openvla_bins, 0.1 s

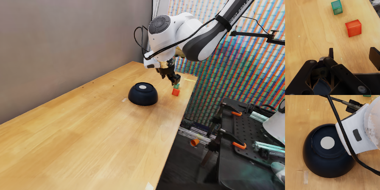R 136 -77 712, 25 40 88, 67 58 -46, 64. Camera 406, 9 -85 -52

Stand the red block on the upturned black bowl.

134 131 133 124 125 121 187
